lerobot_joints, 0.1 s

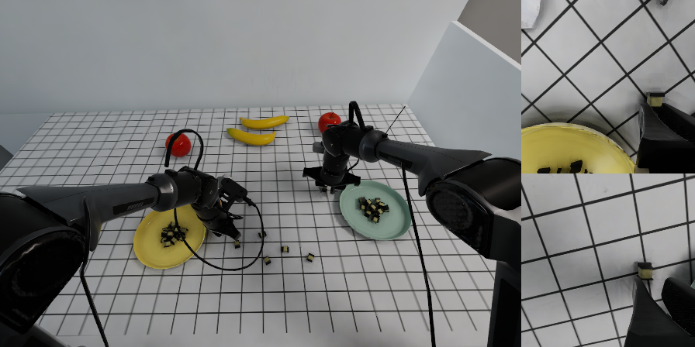R joints 23 124 -92 -6 57 40, 419 -141 25, 15 -4 -99, -24 -97 0, 24. L joints -27 105 -57 1 40 13, 303 145 13, 11 -9 -99, -64 -77 0, 12. Camera 28 33 583, 63 2 -78, 0 -100 -3
{"right_j1.pos": 23.0, "right_j2.pos": 123.7, "right_j3.pos": -92.0, "right_j4.pos": -6.1, "right_j5.pos": 57.0, "right_j6.pos": 39.7, "right_grip.pos": 24, "left_j1.pos": -27.4, "left_j2.pos": 105.1, "left_j3.pos": -57.0, "left_j4.pos": 0.9, "left_j5.pos": 39.6, "left_j6.pos": 13.0, "left_grip.pos": 12}

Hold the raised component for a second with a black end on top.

{"right_j1.pos": 22.3, "right_j2.pos": 118.4, "right_j3.pos": -92.1, "right_j4.pos": -3.3, "right_j5.pos": 61.8, "right_j6.pos": 44.1, "right_grip.pos": 26, "left_j1.pos": -28.0, "left_j2.pos": 103.4, "left_j3.pos": -57.7, "left_j4.pos": 1.5, "left_j5.pos": 41.0, "left_j6.pos": 12.7, "left_grip.pos": 0}
